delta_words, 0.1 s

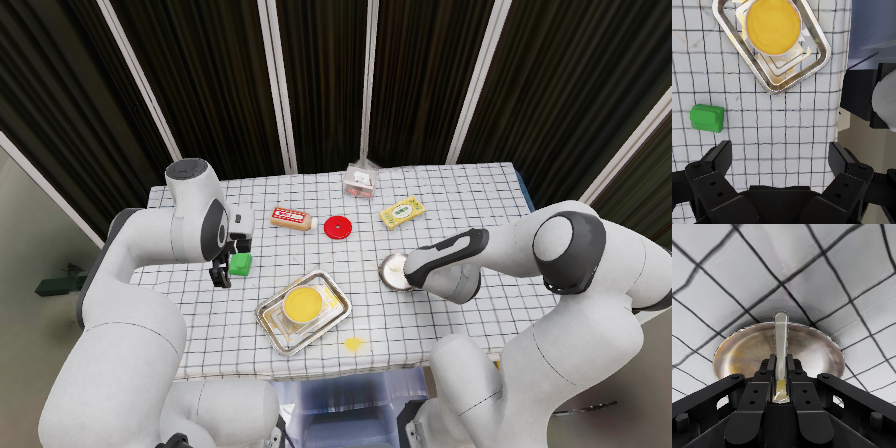R 226 1073 561, -33 92 22, -57 -1 -82, 8. L -257 810 440, -1 100 -4, 4 -4 -100, 85. Camera 1108, 0 82 57, 100 0 0

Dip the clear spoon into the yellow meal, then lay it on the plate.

R close 4
